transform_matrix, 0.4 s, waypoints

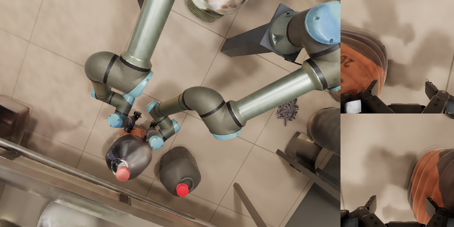R -731 -19 160, -13 16 -98, -99 3 14, 87. L -720 69 165, -14 -37 -92, 99 -11 -11, 87. Camera -314 85 1531, -18 -14 -97, 43 -90 5
right matrix: -0.055 -0.989 -0.134 -0.731 -0.987 0.034 0.157 -0.019 -0.150 0.141 -0.979 0.160; gripper: 0.087
left matrix: 0.059 0.988 -0.141 -0.720 0.922 -0.108 -0.373 0.069 -0.383 -0.108 -0.917 0.165; gripper: 0.087

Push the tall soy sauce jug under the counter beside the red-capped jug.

right matrix: -0.057 -0.988 -0.146 -0.743 -0.986 0.033 0.162 -0.017 -0.156 0.153 -0.976 0.175; gripper: 0.088
left matrix: 0.054 0.987 -0.153 -0.734 0.922 -0.108 -0.373 0.071 -0.385 -0.121 -0.915 0.178
